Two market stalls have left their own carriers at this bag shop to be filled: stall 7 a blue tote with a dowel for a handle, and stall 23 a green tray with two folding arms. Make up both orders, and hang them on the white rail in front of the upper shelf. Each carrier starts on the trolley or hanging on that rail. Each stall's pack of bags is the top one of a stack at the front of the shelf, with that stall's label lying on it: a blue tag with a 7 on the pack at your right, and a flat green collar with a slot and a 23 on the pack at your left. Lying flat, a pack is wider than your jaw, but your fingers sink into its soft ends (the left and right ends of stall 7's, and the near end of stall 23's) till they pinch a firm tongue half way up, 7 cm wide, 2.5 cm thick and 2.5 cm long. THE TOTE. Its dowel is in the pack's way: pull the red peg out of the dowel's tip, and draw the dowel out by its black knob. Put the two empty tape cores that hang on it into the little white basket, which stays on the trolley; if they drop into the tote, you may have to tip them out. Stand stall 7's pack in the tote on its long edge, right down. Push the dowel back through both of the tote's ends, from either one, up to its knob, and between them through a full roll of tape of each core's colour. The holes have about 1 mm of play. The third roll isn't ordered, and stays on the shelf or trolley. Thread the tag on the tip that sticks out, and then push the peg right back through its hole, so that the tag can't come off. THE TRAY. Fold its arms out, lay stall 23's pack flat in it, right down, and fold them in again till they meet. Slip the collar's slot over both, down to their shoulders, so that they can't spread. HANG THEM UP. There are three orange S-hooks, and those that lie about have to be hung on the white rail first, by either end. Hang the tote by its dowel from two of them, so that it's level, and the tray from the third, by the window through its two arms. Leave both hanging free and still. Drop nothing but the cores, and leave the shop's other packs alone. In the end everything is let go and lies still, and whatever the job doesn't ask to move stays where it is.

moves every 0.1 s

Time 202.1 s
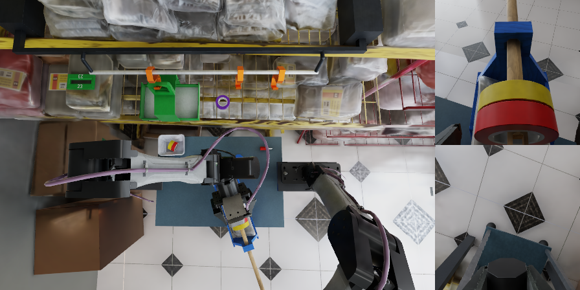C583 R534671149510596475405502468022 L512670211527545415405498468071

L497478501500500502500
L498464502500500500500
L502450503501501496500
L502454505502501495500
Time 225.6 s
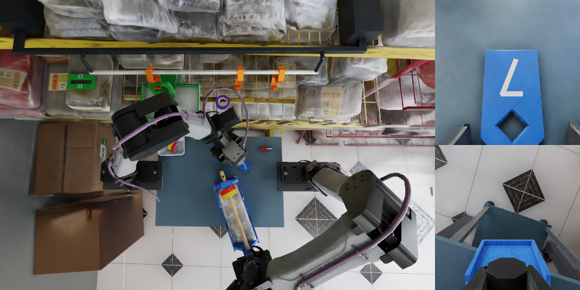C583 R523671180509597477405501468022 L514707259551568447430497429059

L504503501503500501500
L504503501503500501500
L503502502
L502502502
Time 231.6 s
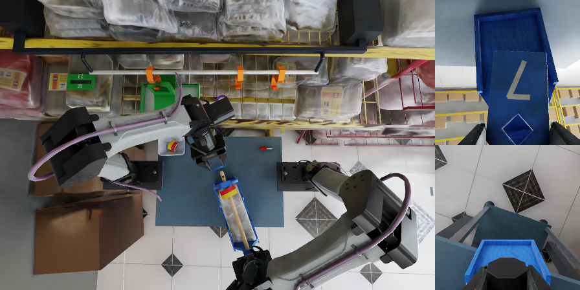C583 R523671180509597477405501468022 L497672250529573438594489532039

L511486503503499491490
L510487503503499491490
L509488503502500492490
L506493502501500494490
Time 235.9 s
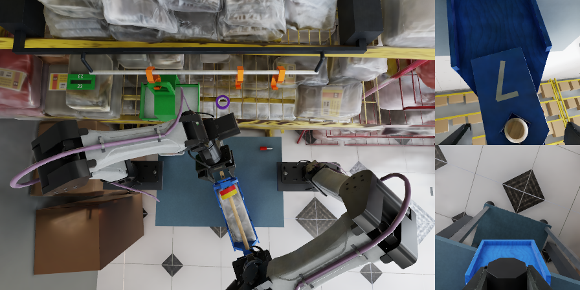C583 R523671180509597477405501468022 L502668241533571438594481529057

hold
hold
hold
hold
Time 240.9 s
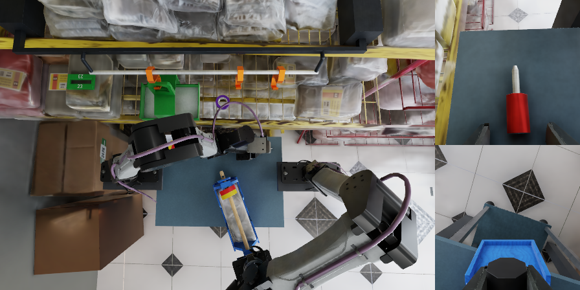C583 R523671180509597477405501468022 L538707269576565497497499400035

L511505500
L505505499
L501504498
L501504498
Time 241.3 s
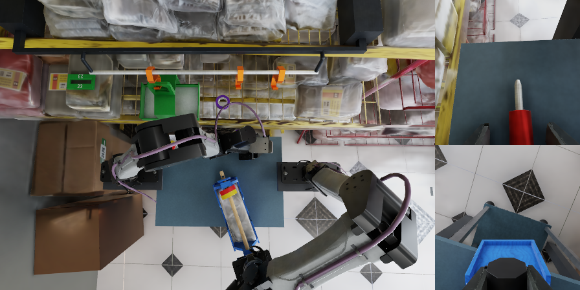C583 R523671180509597477405501468022 L540707269577564498497500400035

L501505498
L500504499
L499504499
L497504499
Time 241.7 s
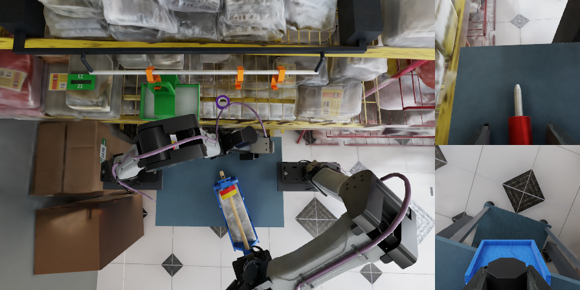C583 R523671180509597477405501468022 L541707269577564498498500400035

L497504499
L497504499
L497504499
L497504499
L497504499
L497504499499500502466
L497504499499500502466
L497504498499501501486
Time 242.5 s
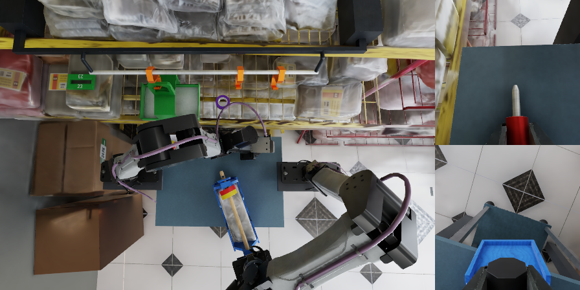C583 R523671180509597477405501468022 L541707270577564499498500400013

L497504498499501501488
L497503498499501501488
L497504498499501501488
L497504498
L497503498
L497503498
L497503498
L497503498
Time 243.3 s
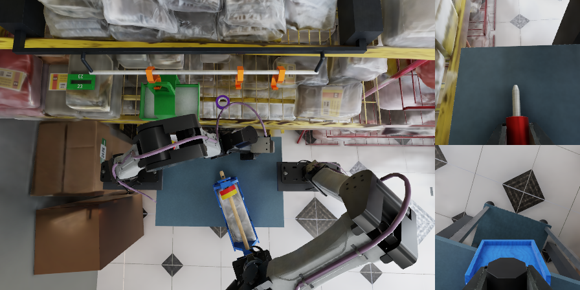C583 R523671180509597477405501468022 L541707269577563498498500400013

L498502499
L498502499
L498502499
L498502499
L498502499
L498502499
L498502499
L498502499
L498502499
L498502500
L495493499499500503490
L492484498499500505490
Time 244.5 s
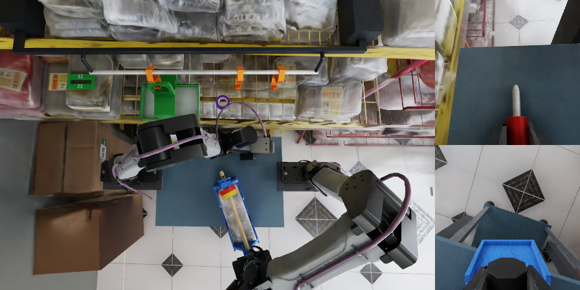C583 R523671180509597477405501468022 L540707269577564497497499400013

L486472494491495509490
L484459493484490511490
L479452488471480516490
L477447485461471519490
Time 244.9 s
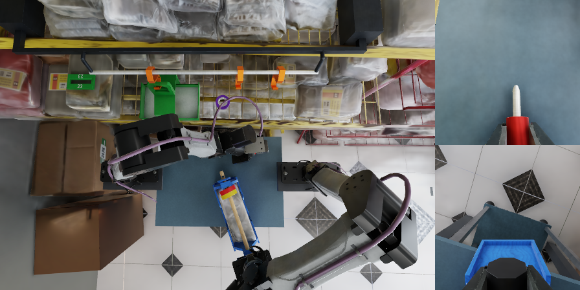C583 R523671180509597477405501468022 L528705264559580489510479403013

L480434484457464520490
L485423485457460519490
L485417485459455520490
L482417486460452523490
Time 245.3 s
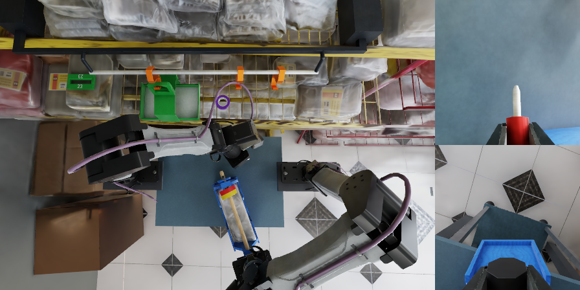C583 R523671180509597477405501468022 L518689256540587471554452430013

L481419484464455523490
L480419482468458522490
L483420484468459521490
L486420487467458520490
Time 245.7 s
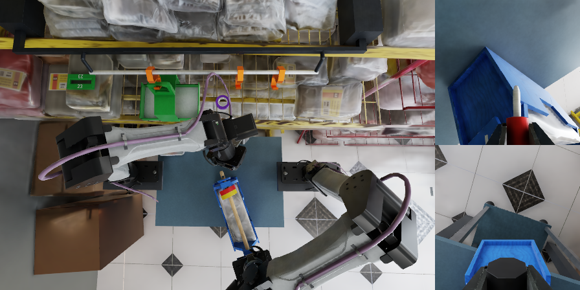C583 R523671180509597477405501468022 L509671249527585455588460476013

L489429489471459522490
L489438488475461524490
L491449487481468522490
L492456488485473520490
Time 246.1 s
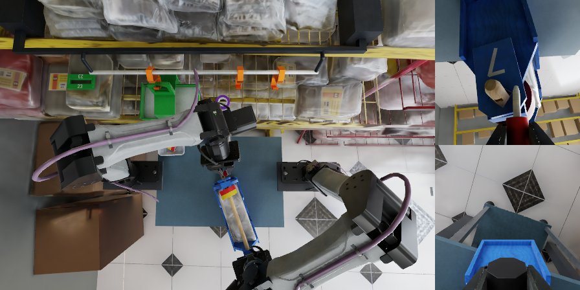C583 R523671180509597477405501468022 L503660244518580442598490517013

L497466493491480512490
L503473497495485505490
L507484501499490499490
L510492503501493495490
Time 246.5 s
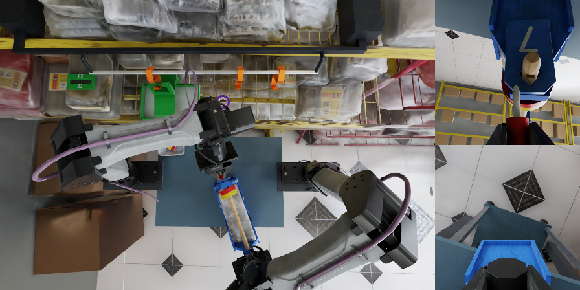C583 R523671180509597477405501468022 L499658242512577438595509530013

L511492505503496492490
L514490506504497490490
L517486507505498488490
L517485507505498488490
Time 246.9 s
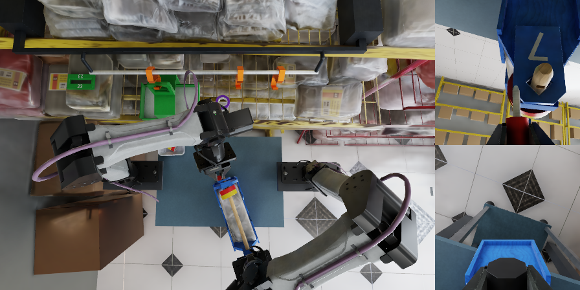C583 R523671180509597477405501468022 L498659242511577437594512532013

L517485507504498488490
L516485507504498488490
L515485507504499489490
L512486505504499491490
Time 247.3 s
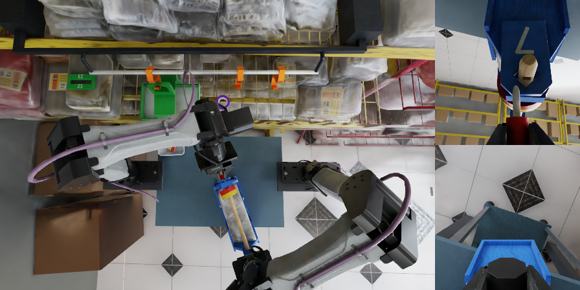C583 R523671180509597477405501468022 L501657242517577439594505533013

L509491503503500494490
L505496502502500497490
L502499502
hold
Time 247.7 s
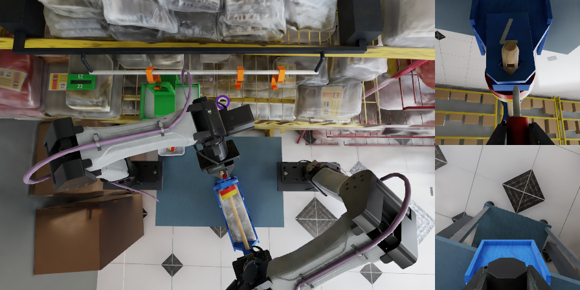C583 R523671180509597477405501468022 L503655243521577440594501533013

hold
L499502500
L498502500
L498502501
L498502501
L498502500
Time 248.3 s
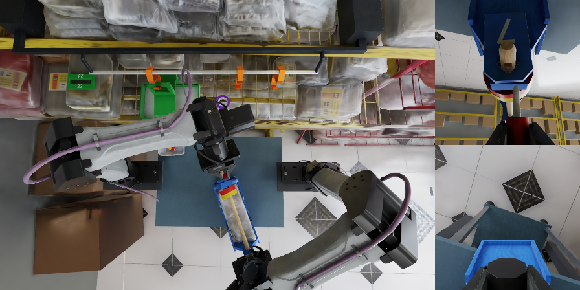C583 R523671180509597477405501468022 L503655243521577440594500533013

L499501500
L499501500
R500500499499500503500 L498503499
R499500499498500506500 L498505499499500502490
R498500499498500508500 L498506499
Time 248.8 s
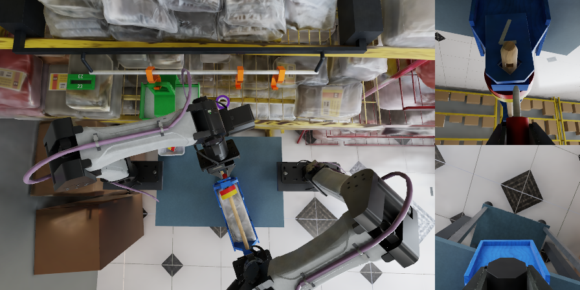C583 R523671180507597476405499468022 L503655243520578440594501533013

R498500499497500510500 L498508499498500503490
R498500499497500510500 L497510498498500504490
R498500499497501511500 L497511497498500504490
R498500499497501510500 L497512497498501504490
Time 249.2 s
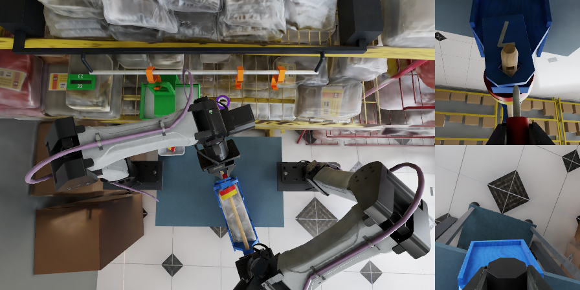C583 R522671179498596473406489468022 L503656243520578440594501533013

R498500499497501510500 L496512497498500505490
R498500499497501510500 L496512497498500505490
R498500499497501510500 L496510497498500504490
R498500499497501510500 L496509498498500503490
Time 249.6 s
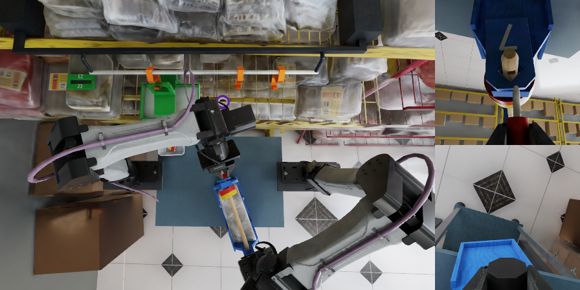C583 R522671179489595470407480469022 L503657243519578440594503533013

R498500499497501510500 L496509497498500503490
R498500499497501510500 L496508497498500503490
R498500499497501510500 L497508498498500503490
R498500499497501510500 L498506498
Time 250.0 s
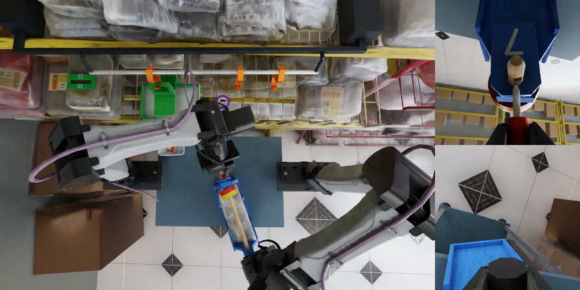C583 R522671179481593467410470469022 L502658243517578439594505533013

R498499499497501510500 L499504499
R498499500497501510500
R498499500497501510500
R498500500497501510500
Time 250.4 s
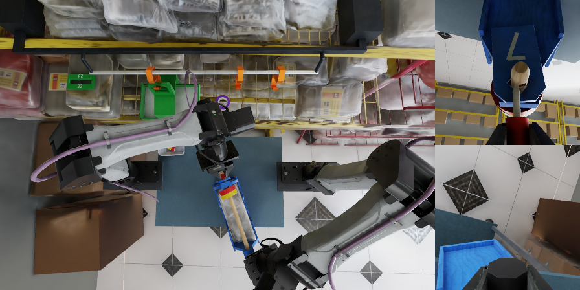C583 R522671179473589464413462470022 L501659243516578439594506533013

R498500500497501510500
R499500500497501509500
R499500500497501509500
R499500500497501509500
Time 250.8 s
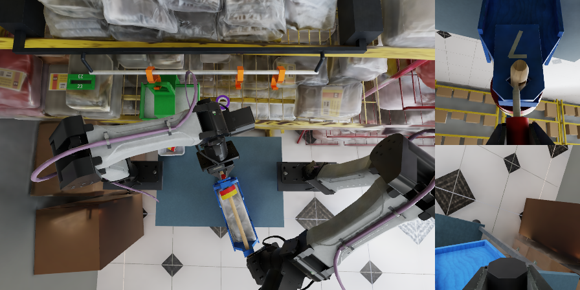C583 R521671179465586462416453472022 L501659243517577439594506533013

R499500500497501509500
R499500500497501509500
R499500500497501509500
R499500500497501509500
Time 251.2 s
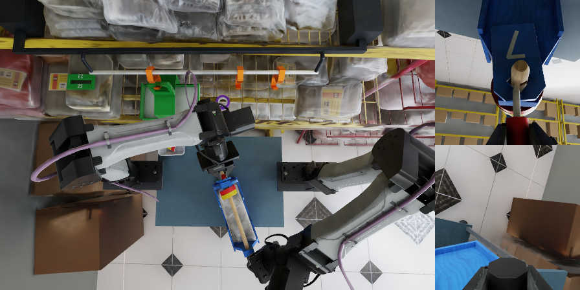C583 R521671179458581460421445473022 L501659243517577439594506533013

R499500500497501509500
R499500500497501509500
R500500500497500509500
R499500500497500508500
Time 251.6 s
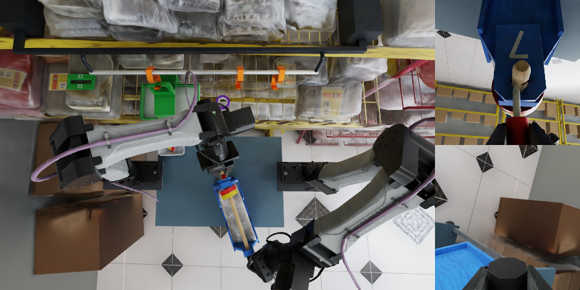C583 R521671179451576458425438475022 L501659243517577439594506533013

R499500500497500508500
R500500500497500508500
R499500500498501508500
R499500500498501508500
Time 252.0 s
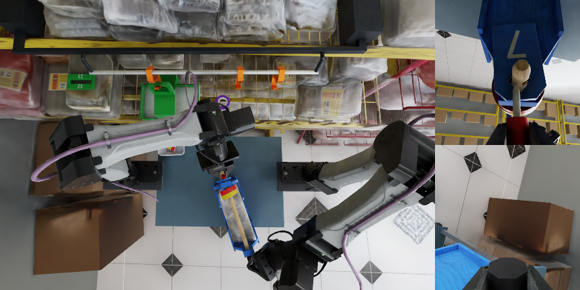C583 R521671179446571456430432477022 L501659243517577439594506533013

R499500500498500508500
R500500500497500508500
R500499500497500508500
R500500500497500508500
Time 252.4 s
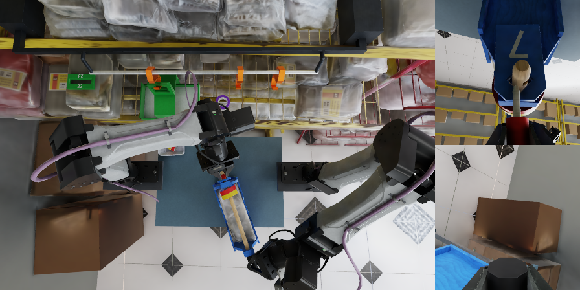C583 R521671179441566454435427478022 L501659243517577439594506533013

R500500500498500507500
R500500500498500507500
R500500500498500506500
R500500501498500506500
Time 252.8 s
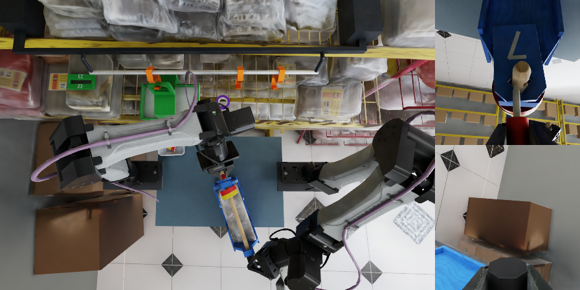C583 R521670179437562453439423480022 L501659243517577439594506533013

R500500501498500506500
R500501501498500505500
R500501501499500503500
hold
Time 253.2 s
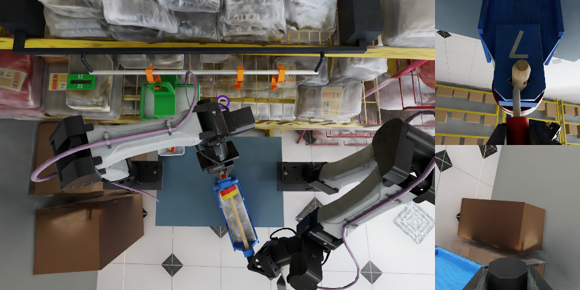C583 R521670179435559452442421481022 L501659243517577439594506533013

hold
hold
L502500499
L503499499501501500490
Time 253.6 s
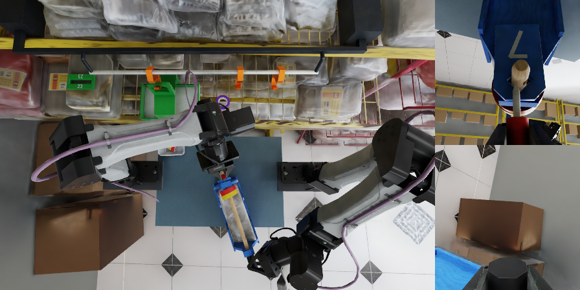C583 R520670179434558452443420481022 L501659243516577438594506533013

L503499499
L503498500
L503497500
L503497500
L503497500
L503497501
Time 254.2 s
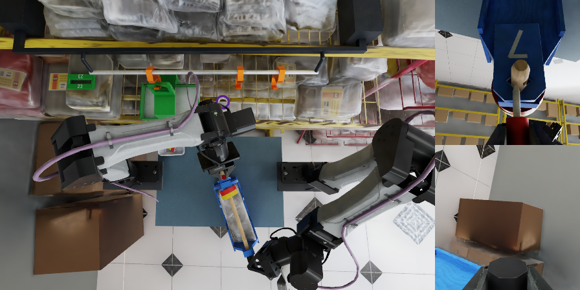C583 R521670179434558452443420481022 L502659242516577438594506532013

L502498501
hold
hold
hold
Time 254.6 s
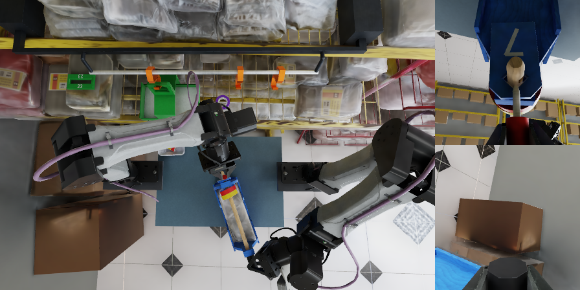C583 R521670179434558452443420481022 L502659242516577439594506532013

hold
L499500501
L499501501
L499502501
L500503501499500501490
L500505501499500502490
L500506501
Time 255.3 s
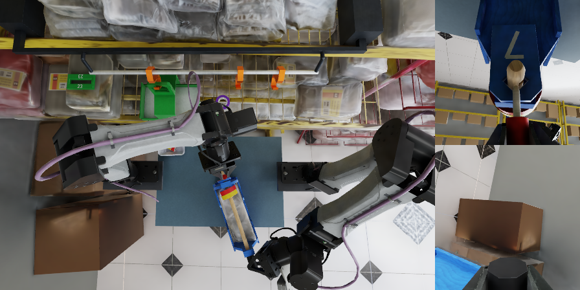C583 R521670179434558452443420481022 L502659242515578439594507532013

L500507500499500502490
L500507501
L500507501
L500507500
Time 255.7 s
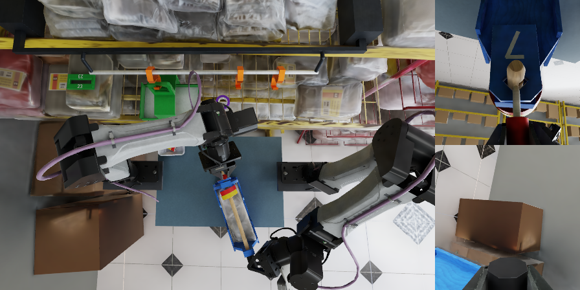C583 R521670179434558452443420481022 L502659242515578439594507532013

L500507500
L500507501
L500507500
L499506501
L499506501
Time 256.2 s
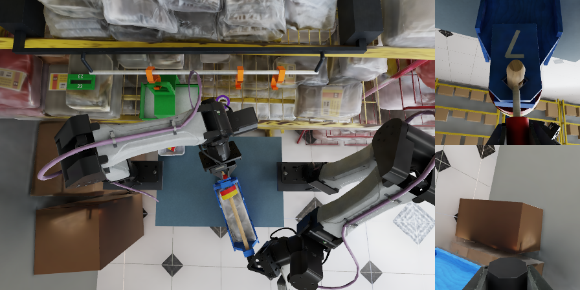C583 R521670179434558452443420481022 L503659242515577438594508533013

L499506501
L499506501
L499506501
L499506501
L499506501
L499501500501500500490
R501500501 L498496500502500498490
L498492500502500496490
R501500500501500499500 L497488500503500494490
R501500500501500498500 L497488500503500494490
R501500500501500497500 L497488500503500495490
R501500500501500496500 L498489500502500496490
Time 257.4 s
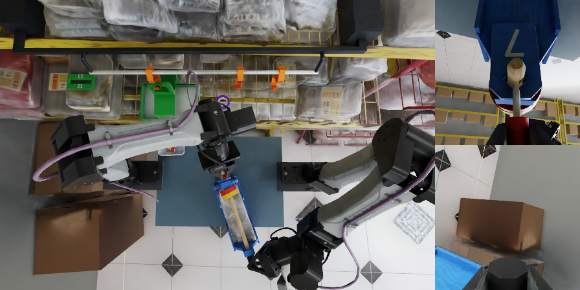C583 R521670179434559452443420481022 L502659243517577439594506533013

R501500500501500496500 L498491499501500496490
R502500499501500494500 L498490499501500496490
R501501499502500493500 L498490499501500496490
R501501499502500492500 L499491499501500497490
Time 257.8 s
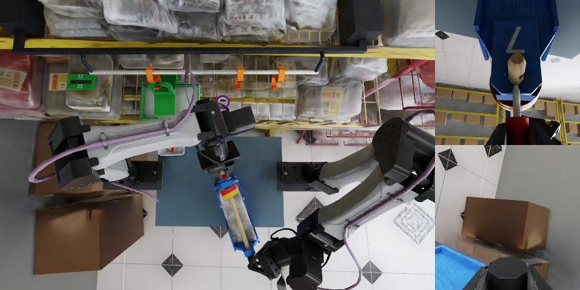C583 R521670179437562454440423479022 L502657243519577439594503533013

R501501499502499492500 L499495499
R501501499502499492500
R501501499502499491500
R501501498502500491500
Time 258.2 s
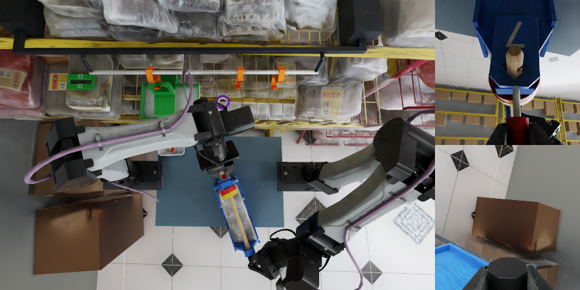C583 R521671179441567455435428477022 L502656243519577440594502533013

R501501498502500491500
R500501498502500491500
R500501498502500491500
R500500498502500491500
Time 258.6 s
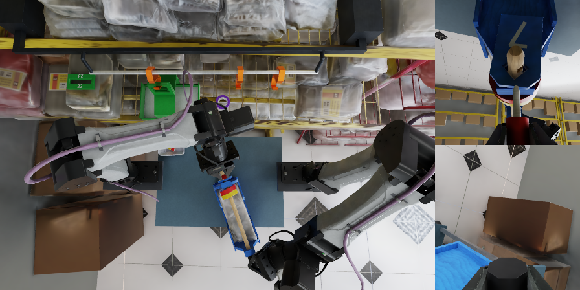C583 R522671179446573457430433475022 L502656242519577440595502533013

R501501498502500490500
R501500498502500490500
R501500498502500490500
R501500499502500490500
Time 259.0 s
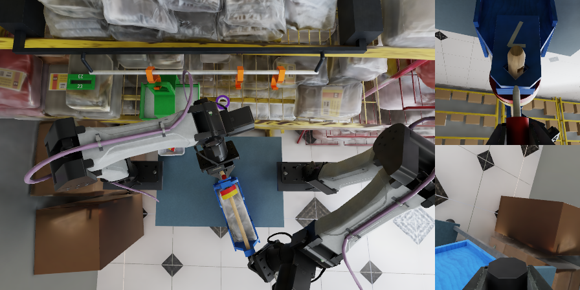C583 R522671179452578459424440474022 L502656242519577440594502533013

R501500499502500490500
R501500498502500490500
R501500498502500490500
R500500499502500489500
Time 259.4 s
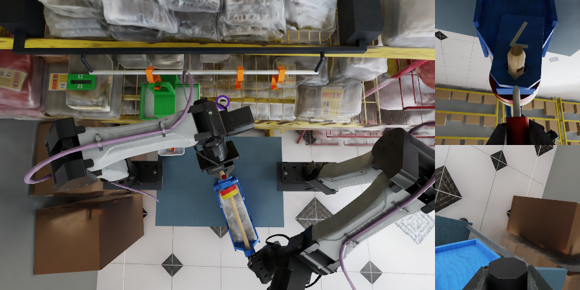C583 R522671179459583461420447472022 L502656242519577440594502533013

R500500499502500489500
R500500499502500489500
R501500499502500490500
R501500499503500490500
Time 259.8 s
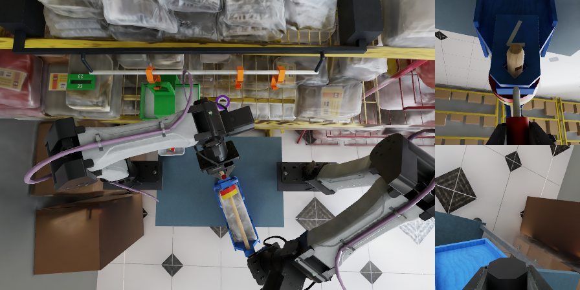C583 R522671179467587464415456471022 L502656242519577440594502533013

R501500499503500489500
R501500499503500489500
R501500499502500489500
R501500499502500489500
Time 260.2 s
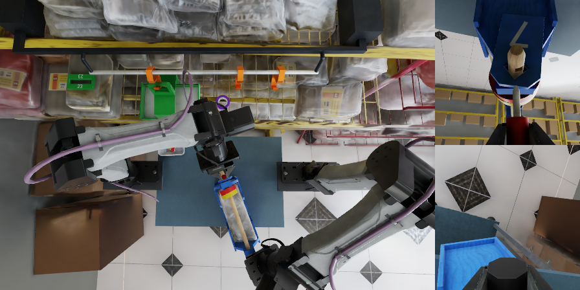C583 R522671179475591467411465470022 L502656242519577440594502533013

R501500499502500489500
R501500499503500489500
R501500499503499489500
R501500499503499489500
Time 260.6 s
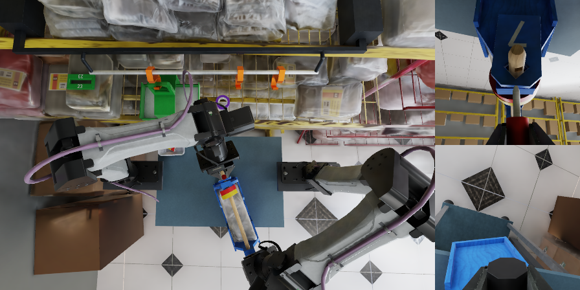C583 R523671180484594470408475469022 L502656242519577440594502533013

R501500499502499489500
R501500499502499489500
R501500499502499489500
R501500499502500490500
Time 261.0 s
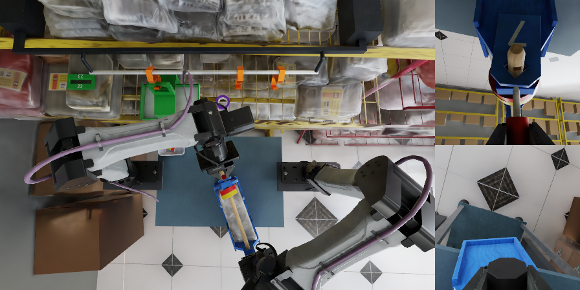C583 R523671180493596473407484468022 L502656242519577440594502533013

R501500499502500490500
R501500499502500490500
R501500499502500489500
R500500499502500490500
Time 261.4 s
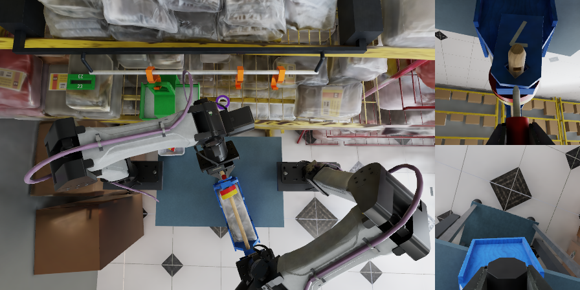C583 R523671180501597476406493468022 L502656242519577440594502533013

R500500499502500490500
R500500498501500493500
R499500498500500495500
R499500498500500497500
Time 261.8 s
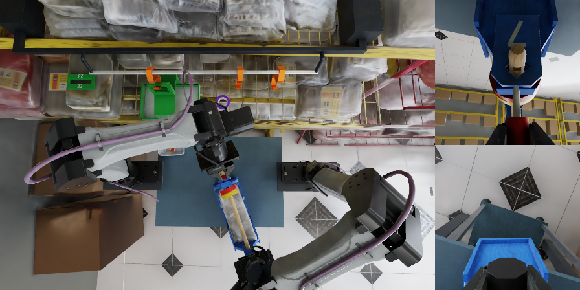C583 R523671180506597477405498468022 L502656242519577440594502533013

R499500498
hold
R499500498
R499500498
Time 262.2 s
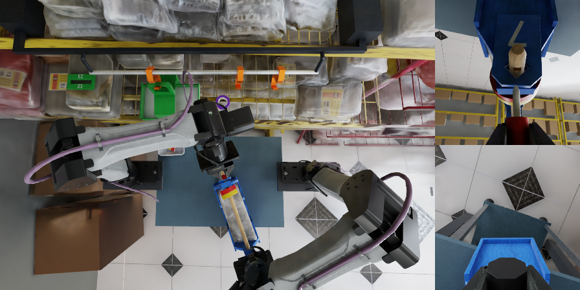C583 R523671180508597478405501468022 L502656242519577440594502533013

R499500498
R499500498
R499500498
R499500498
R499500498
R499500498
L500501500
L500503500500500501490
L501505501
L501506501499500502490
L501507501
L502508501499500503490
